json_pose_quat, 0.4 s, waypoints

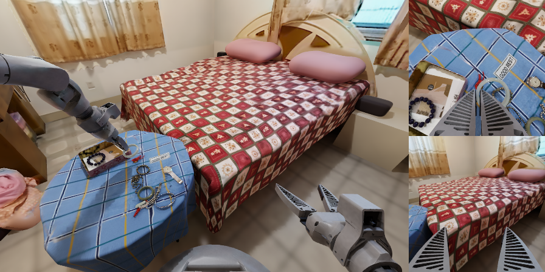R 338 -250 180, 93 2 -36, 0 -100 -4, 119. L 601 400 110, 31 -13 -94, -41 -91 0, 8. Base. Camera 46 26 613, 79 1 -62, 1 -100 -1
{"right": {"position": [0.338, -0.250, 0.180], "rotation": [0.016, -0.824, 0.009, -0.567], "gripper": 0.119}, "left": {"position": [0.601, 0.400, 0.110], "rotation": [0.034, 0.964, -0.206, 0.166], "gripper": 0.008}, "base": [0.000, 0.000, 0.000]}

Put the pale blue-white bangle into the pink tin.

{"right": {"rotation": [0.016, -0.823, 0.009, -0.568]}, "left": {"position": [0.657, 0.503, 0.101], "rotation": [0.022, 0.973, -0.093, 0.209], "gripper": 0.003}}
